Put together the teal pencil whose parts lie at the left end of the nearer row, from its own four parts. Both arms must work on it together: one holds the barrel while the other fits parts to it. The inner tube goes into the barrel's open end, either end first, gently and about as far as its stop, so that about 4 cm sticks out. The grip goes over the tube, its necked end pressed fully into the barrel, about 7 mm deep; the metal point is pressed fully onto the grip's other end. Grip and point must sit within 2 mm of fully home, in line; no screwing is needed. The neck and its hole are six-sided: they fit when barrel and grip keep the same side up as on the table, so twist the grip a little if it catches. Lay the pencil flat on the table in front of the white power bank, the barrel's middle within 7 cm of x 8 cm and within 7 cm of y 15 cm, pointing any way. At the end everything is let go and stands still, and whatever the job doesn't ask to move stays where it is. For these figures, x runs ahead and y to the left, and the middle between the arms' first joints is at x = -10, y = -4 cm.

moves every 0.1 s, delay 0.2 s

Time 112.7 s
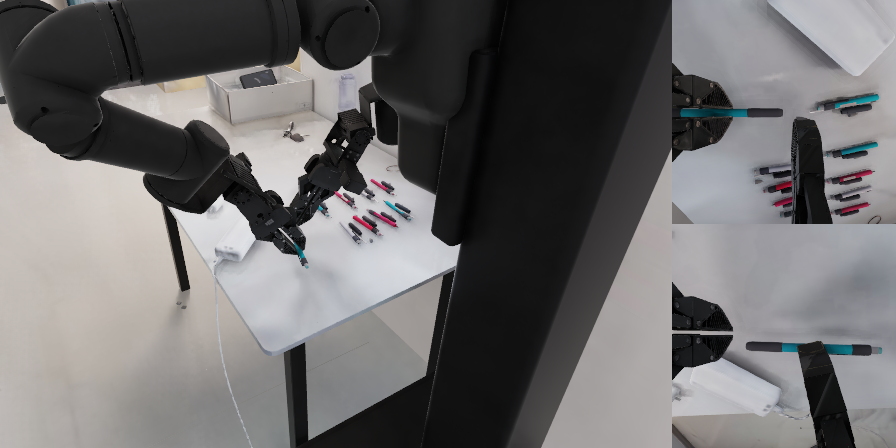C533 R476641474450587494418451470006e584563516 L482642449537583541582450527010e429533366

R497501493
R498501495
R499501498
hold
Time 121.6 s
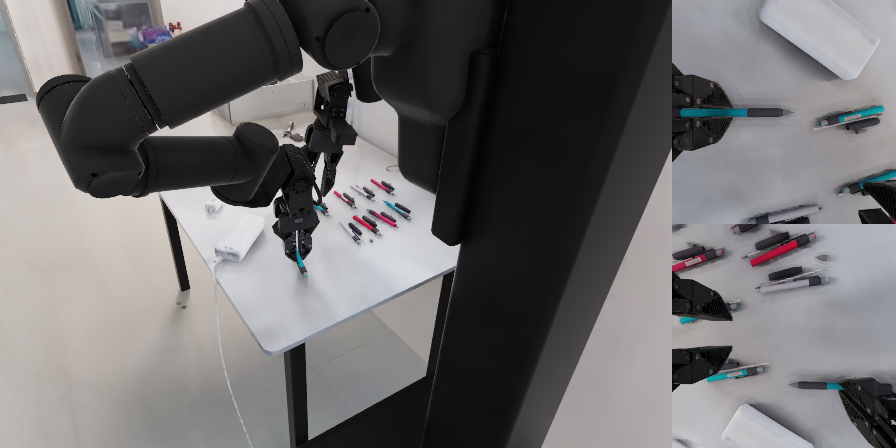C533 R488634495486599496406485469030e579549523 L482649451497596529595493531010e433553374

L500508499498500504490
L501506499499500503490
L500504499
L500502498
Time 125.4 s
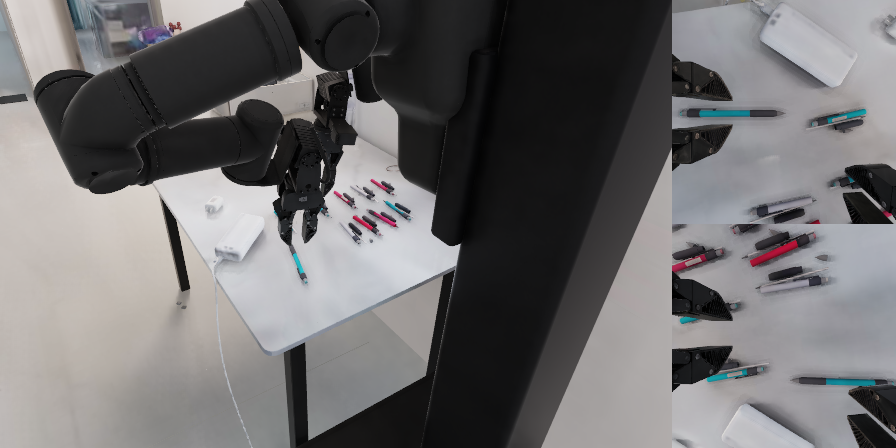C533 R488634495486599496406485469030e579549523 L482638450491596526595501531029e431552375

done
